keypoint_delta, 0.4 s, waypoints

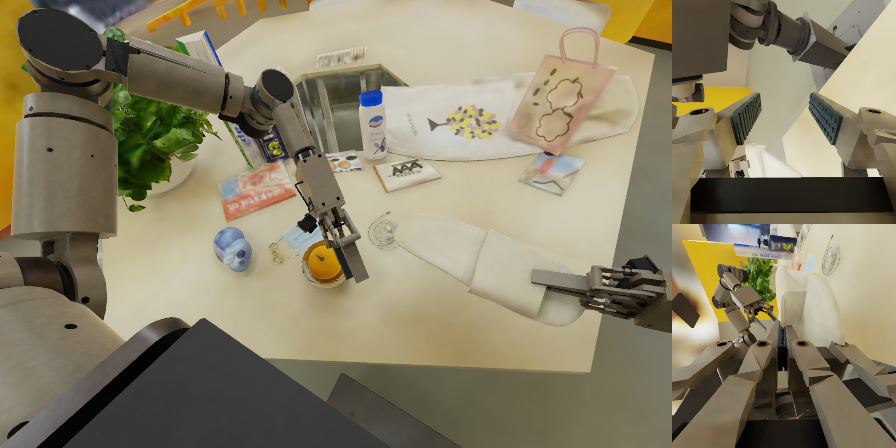R 217 410 161, -91 18 37, 17 98 -6, 0. L -41 410 192, 30 56 -77, -34 82 47, 50. Base. Head 32 58. Camera 624, -14 81 57, 99 17 0

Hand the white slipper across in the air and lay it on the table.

R500500500500500500500500500 L509536547584423475558410522 B500500500
